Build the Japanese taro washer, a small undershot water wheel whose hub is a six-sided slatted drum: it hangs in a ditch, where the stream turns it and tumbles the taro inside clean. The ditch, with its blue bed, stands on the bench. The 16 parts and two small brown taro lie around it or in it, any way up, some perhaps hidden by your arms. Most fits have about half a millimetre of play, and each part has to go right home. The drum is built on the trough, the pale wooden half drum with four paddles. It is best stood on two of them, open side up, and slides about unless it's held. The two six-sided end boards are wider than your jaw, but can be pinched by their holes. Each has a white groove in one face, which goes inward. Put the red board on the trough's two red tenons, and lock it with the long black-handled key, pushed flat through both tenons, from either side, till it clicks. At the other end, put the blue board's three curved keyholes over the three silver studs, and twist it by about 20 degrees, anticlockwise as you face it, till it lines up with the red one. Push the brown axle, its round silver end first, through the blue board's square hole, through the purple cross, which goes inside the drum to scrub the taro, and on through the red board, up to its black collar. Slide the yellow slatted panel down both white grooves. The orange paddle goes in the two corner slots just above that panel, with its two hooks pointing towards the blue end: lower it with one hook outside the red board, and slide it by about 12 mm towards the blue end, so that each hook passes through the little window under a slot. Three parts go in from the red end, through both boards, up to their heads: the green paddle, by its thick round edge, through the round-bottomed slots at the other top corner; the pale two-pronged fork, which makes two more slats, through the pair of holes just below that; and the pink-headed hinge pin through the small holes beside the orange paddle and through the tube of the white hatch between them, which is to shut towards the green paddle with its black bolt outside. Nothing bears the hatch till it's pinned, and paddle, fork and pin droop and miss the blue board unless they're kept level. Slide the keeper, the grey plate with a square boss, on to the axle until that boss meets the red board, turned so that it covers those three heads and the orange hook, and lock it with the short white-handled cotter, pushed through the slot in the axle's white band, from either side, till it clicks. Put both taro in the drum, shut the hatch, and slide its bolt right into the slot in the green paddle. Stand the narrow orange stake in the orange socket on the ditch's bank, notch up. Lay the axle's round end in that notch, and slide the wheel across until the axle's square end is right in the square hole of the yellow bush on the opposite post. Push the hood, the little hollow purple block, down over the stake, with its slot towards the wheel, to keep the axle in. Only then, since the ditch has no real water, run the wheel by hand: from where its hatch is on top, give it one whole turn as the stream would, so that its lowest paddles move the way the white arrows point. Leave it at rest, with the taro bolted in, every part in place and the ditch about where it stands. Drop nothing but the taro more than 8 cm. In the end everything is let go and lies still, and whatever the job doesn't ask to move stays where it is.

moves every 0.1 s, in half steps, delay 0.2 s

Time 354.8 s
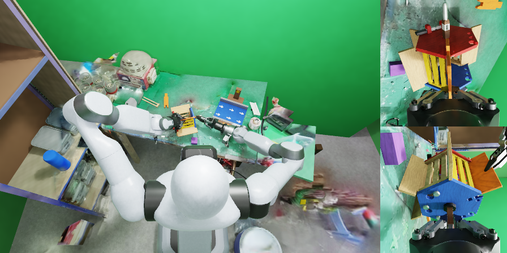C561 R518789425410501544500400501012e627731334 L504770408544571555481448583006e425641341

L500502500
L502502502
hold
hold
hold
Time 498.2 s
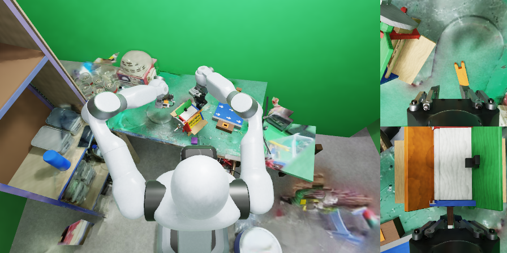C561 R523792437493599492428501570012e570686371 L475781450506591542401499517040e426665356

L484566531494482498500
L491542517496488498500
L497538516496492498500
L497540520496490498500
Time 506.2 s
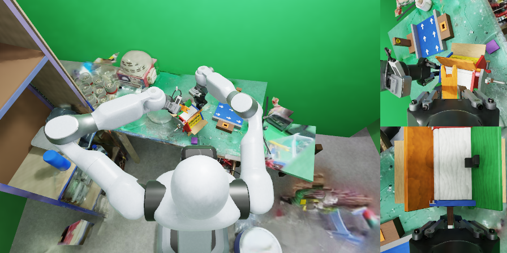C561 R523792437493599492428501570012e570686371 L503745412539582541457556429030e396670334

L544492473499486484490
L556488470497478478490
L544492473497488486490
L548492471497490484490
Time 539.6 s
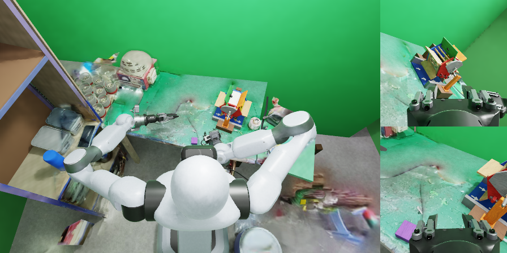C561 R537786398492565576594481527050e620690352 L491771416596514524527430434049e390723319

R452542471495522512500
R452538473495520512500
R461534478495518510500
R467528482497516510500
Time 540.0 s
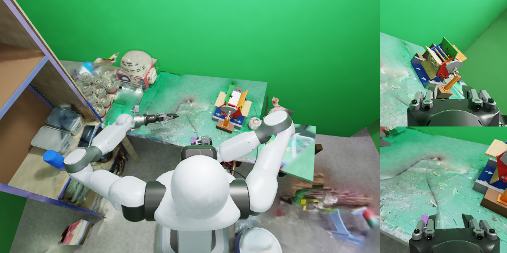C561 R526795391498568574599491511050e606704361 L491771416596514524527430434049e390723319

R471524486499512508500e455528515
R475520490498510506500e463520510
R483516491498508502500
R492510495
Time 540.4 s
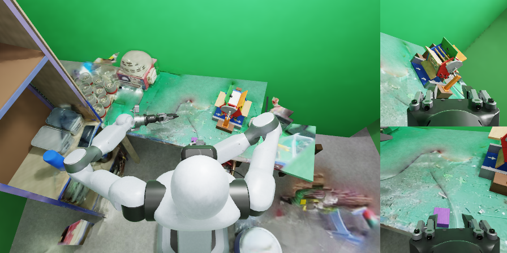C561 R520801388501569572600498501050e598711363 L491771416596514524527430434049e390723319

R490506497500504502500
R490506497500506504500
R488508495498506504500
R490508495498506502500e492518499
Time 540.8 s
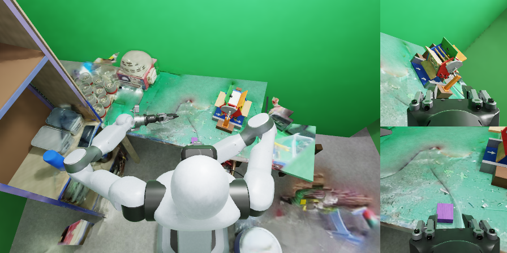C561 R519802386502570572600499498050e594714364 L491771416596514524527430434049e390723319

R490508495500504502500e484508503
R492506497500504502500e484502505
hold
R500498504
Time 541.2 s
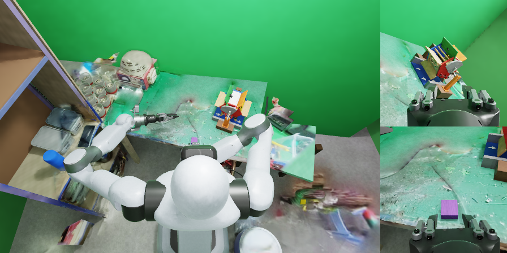C561 R516805385503571571600501494050e591715365 L491771416596514524527430434049e390723319

R502498504
hold
hold
hold
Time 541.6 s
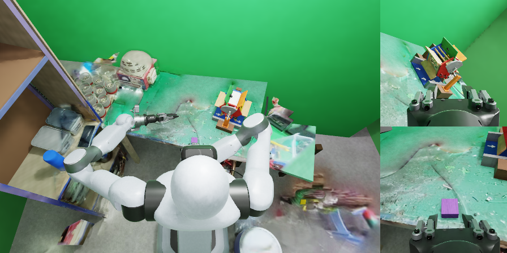C561 R516804385503570571600501494050e590715365 L491771416596514524527430434049e390723319

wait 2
R501512510
R501522520
R503520516e517528487
R505516512e521530485
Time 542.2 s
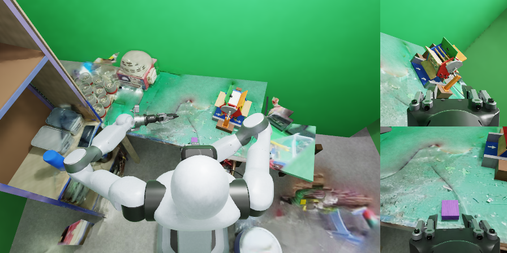C561 R516806387503570571600501494050e590716365 L491771416596514524527430434049e390723319

R503516510
R501514514
R501512512
R501512510
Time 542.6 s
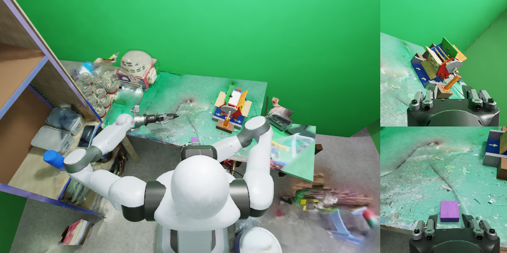C561 R517809390504570571600501494050e592720363 L491771416596514524527430434049e390723319

R501512510e511522489
R501512510e513524487
R500510506
R498504502500500500476
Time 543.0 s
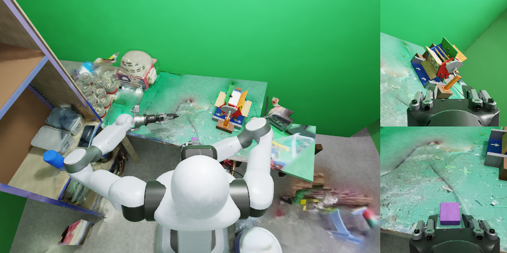C561 R517811392504570571600501494050e593721362 L491771416596514524527430434049e390723319

R498500500500500500476
R498500500500500500483
R498500500500498500488
R498500500500498500488
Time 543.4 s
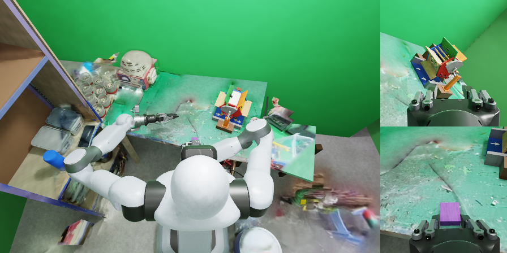C561 R517812392504570571600500494039e594723362 L491771416596514524527430434049e390723319

R500500500500500502488
hold
hold
hold
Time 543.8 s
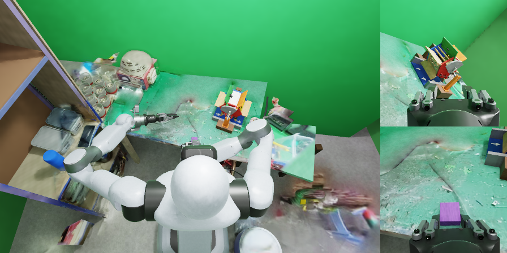C561 R517812392504570571600501494039e594722362 L491771416596514524527430434049e390723319

hold
R500482500
R500464500
R500454502
R500454502
R500472502
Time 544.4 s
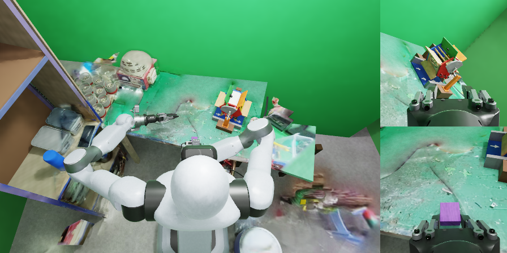C561 R517806392503570571600501494039e595720362 L491771416596514524527430434049e390723319

R500490502
hold
hold
R506494502500494494490
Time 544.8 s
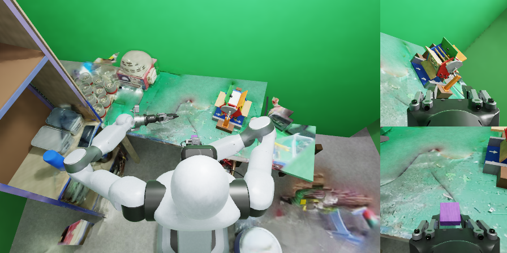C561 R516803392503570571600502494039e596717363 L491771416596514524527430434049e390723319

R508488503497490488490
R510480505497482482490
R511474509497476478490e495434516
R515470509496476474490e491420519
R513466511496474474490
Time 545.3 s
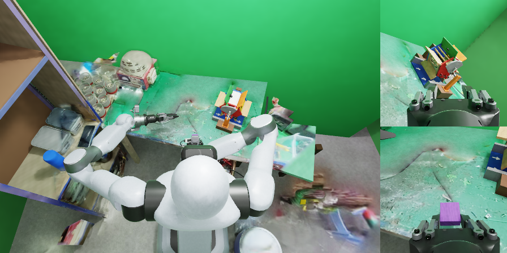C561 R519800392503572569599489506039e597711364 L491771416596514524527430434049e390723319

R511468509494472474490
R517468511496474474490e494420506
R517468513496474474490e490414505
R517470513496472474490
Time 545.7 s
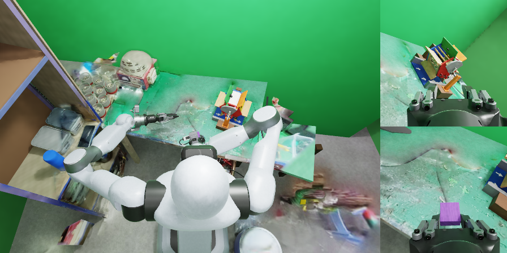C561 R521794394504574567592472526039e596697366 L491771416596514524527430434049e390723319

R521470513496474474490
R525472512494474474490
R525472514494474474490e497424488
R529472516496474474490e495426486
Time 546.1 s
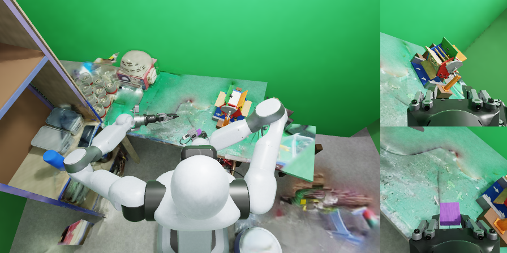C561 R525789396505576565578457545039e596682365 L491771416596514524527430434049e390723319

R529472518496474472490
R533474518494474472490
R533472520496474474490
R537472522496476474490
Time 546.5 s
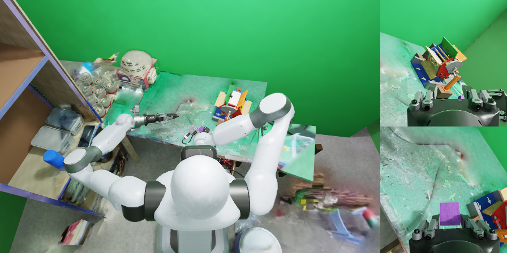C561 R530784399507578562558446561039e596669362 L491771416596514524527430434049e390723319

R535476518494476474490e482422475
R535474522496474474490e472416472
R540470526498474472490
R541474521496476472490
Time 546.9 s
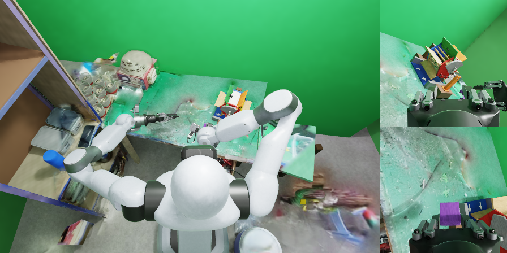C561 R536780401509579561538441571039e595659358 L491771416596514524527430434049e390723319

R537474522494476474490e460426466
R538472524496476474490e437410460
R540466528498474472490
R541472521496474472490
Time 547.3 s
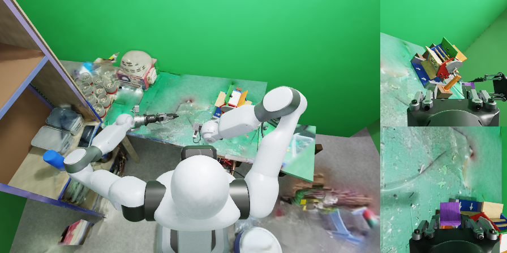C561 R543775405512580559511440579039e590645352 L491771416596514524527430434049e390723319

R539474522496476472490e441442462
R539474522496476472490e429444460
R538472524496474472490
R537474522496476472490
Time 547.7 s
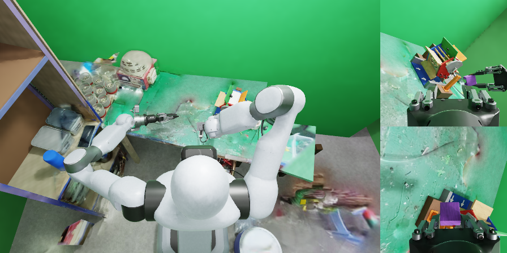C561 R550770409516579559480444580039e578632344 L491771416596514524527430434049e390723319

R533480520496476474490
R531484518496474474490
R531486516496476474490
R529488516496476472490e486496495
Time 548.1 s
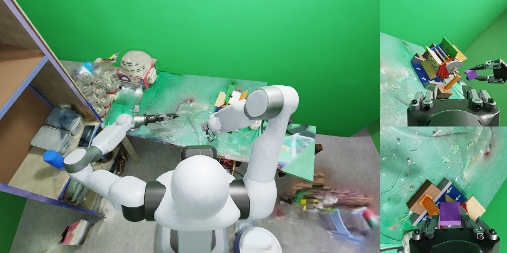C561 R556767412519578560457452577039e570627340 L491771416596514524527430434049e390723319

R525492516496474472490e498502502
R523500513494476476490
R521504509492476474490
R521504511494476472490e495508510
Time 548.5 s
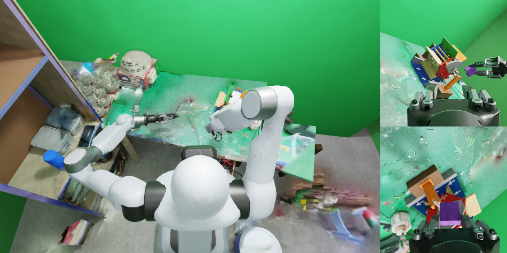C561 R561765415522576561433466566039e566626339 L491771416596514524527430434049e390723319

R517506511496474474490e509512515
R516510507494474476490
R518510505494476474490
R518510505494478474490e507512516
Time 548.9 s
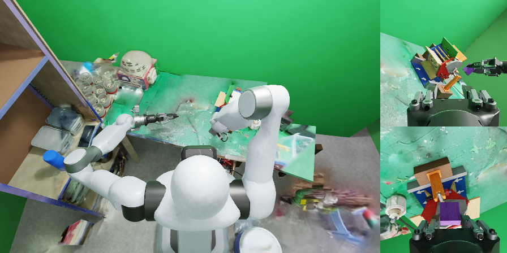C561 R564766417524574563418481554039e564627340 L491771416596514524527430434049e390723319

R512510503495484482490e517514517
R508510505497488488490
R502512506500494494490
R504516504e533520520
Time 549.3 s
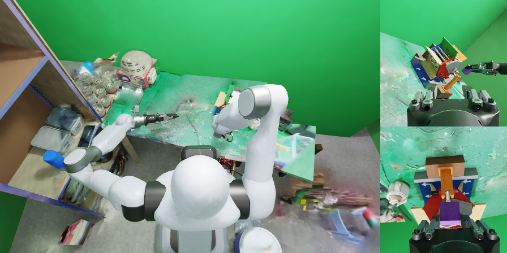C561 R567768418526572564408497540039e566630343 L491771416596514524527430434049e390723319

R502514504e550522523
R500516502
R498514504
R500510504e537518514
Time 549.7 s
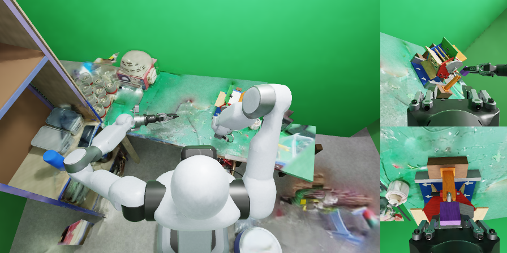C561 R567771418527572564408499540039e571633346 L491771416596514524527430434049e390723319

R500504504e537514510
hold
hold
hold
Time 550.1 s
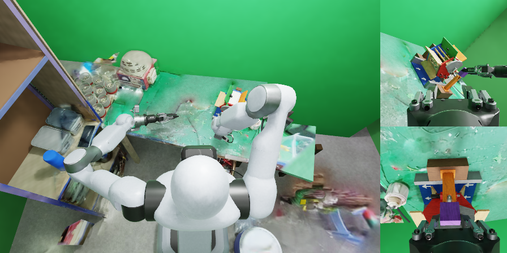C561 R567773418526572564408498540039e575635348 L491771416596514524527430434049e390723319

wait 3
R500502502502498498507
R502504504504498496500
R502510500e523520515
R502512500e537524516
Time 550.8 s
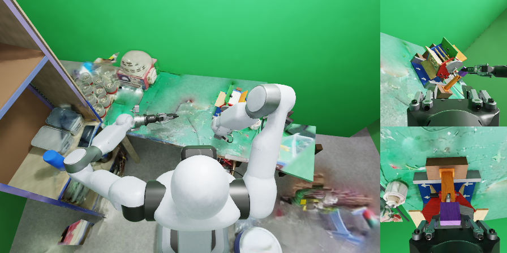C561 R567773419527571565408499539039e575636349 L491771416596514524527430434049e390723319

R500514498
R498512500
R500512502
R498512502e531524512
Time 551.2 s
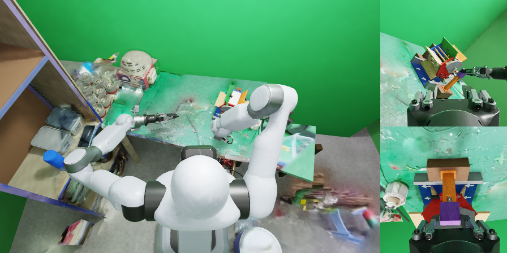C561 R568775419527571565408500539039e579640351 L491771416596514524527430434049e390723319

R498506500e531520508
hold
hold
hold
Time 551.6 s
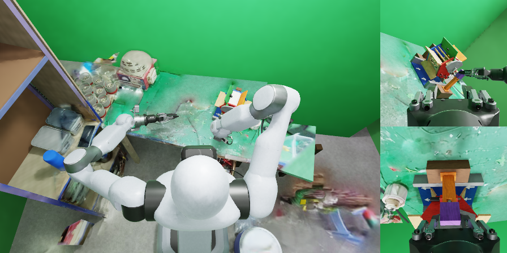C561 R568776419527571565408500539039e582643353 L491771416596514524527430434049e390723319

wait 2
R500508500500500500508
R500514500
R500518500
R500518500e525528514
R500512500e533526510
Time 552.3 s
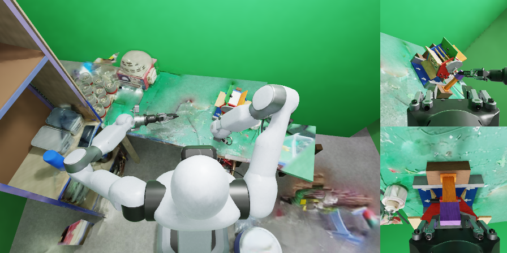C561 R567779419527571565408499539039e583645354 L491771416596514524527430434049e390723319

R500512500
R500514500
R500512500
R500512500e523524509
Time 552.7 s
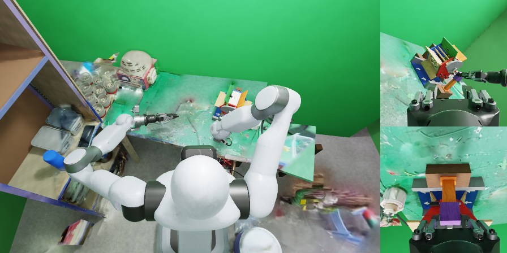C561 R568781419527571565408499539039e586648355 L491771416596514524527430434049e390723319

R500514502e527528508
R500512500
R498508498
R498506496
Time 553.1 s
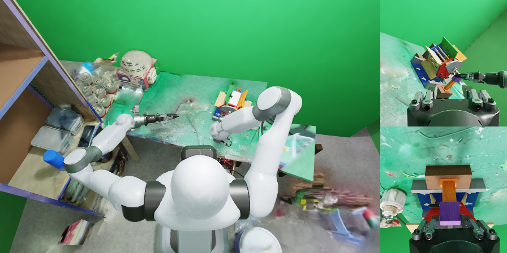C561 R568783419528570566408499539039e589652357 L491771416596514524527430434049e390723319

R498506496
R498504498
hold
hold
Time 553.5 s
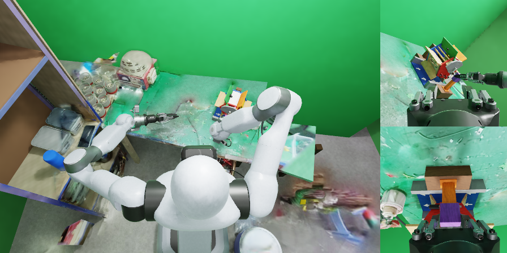C561 R568783419528570566408499539039e589652357 L491771416596514524527430434049e390723319

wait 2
R500500500500500500514
R500500500500500500509
R502498500500502500505
hold
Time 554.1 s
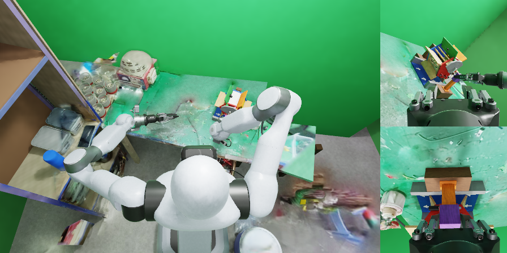C561 R567784419527571565408499539049e589653357 L491771416596514524527430434049e390723319

R502496502
R502498502
R497486492
R491474481502498498500
R484462467e551502483
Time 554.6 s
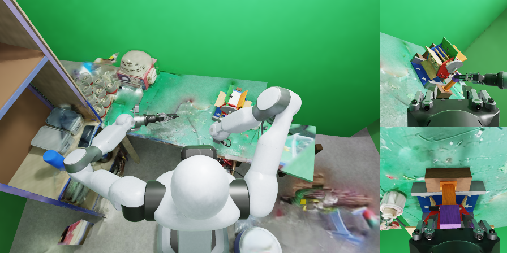C561 R567784418528571565408500540049e590653357 L491771416596514524527430434049e390723319

R483460455
R492474464500496500460e539500484
R505482482504490496460
R529496486505484492464
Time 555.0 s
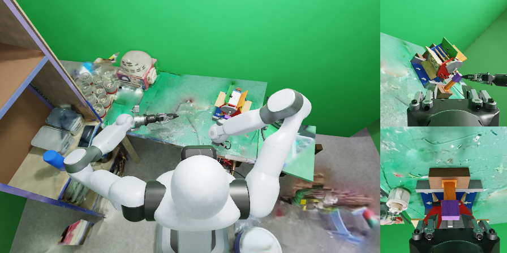C561 R565775412527569567407501537037e599653354 L491771416596514524527430434049e390723319

R545502489509478485484
R557506486511476483500e559522478
R559510482509476483500e559520476
R555518484505480486500
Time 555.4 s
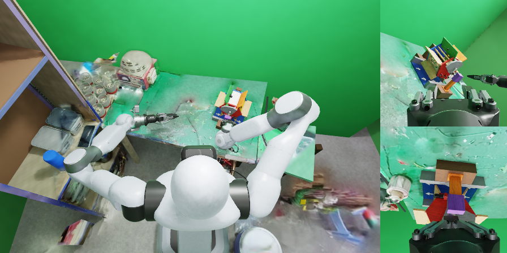C561 R570774412522562575403506524000e605654351 L491771416596514524527430434049e390723319

R550522493505484488500
R547534511503490492500e543538487
R549554519500494496500e553556489
R537544520
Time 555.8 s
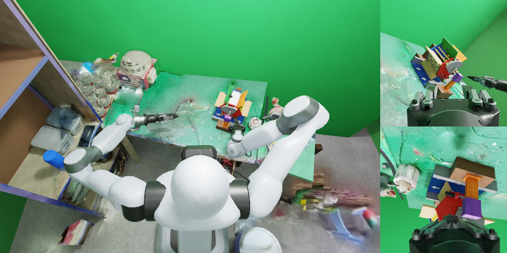C561 R579776411516556581401514510000e613658348 L491771416596514524527430434049e390723319

R531538518
R523538519e537550488
R525536516500500500500e549556479
R521528515
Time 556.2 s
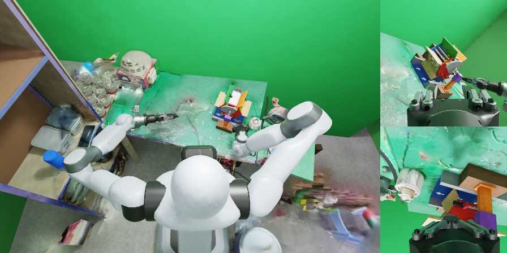C561 R586786415514556582401515507000e621667346 L491771416596514524527430434049e390723319

R511520513
R511518509500498500500e531536480
R510516507e540542471
R514514505
